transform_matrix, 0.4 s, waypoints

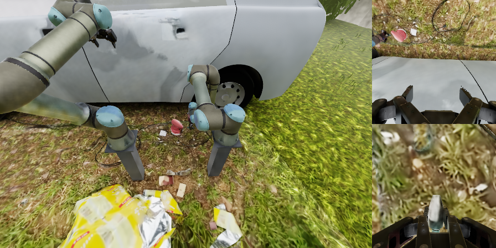R 474 -167 49, 0 0 -100, -98 19 0, 29. L 377 376 900, 45 0 -89, 0 100 0, 88. Camera -562 -7 1248, 67 -7 -74, -7 -100 3
right matrix: -0.193 -0.981 -0.003 0.474 -0.981 0.193 0.002 -0.167 -0.001 0.003 -1.000 0.049; gripper: 0.029
left matrix: -0.892 0.000 0.451 0.377 0.001 1.000 0.004 0.376 -0.451 0.004 -0.892 0.900; gripper: 0.088

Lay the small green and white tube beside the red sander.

right matrix: -0.192 -0.981 -0.005 0.473 -0.981 0.192 0.002 -0.167 -0.001 0.006 -1.000 0.027; gripper: 0.001
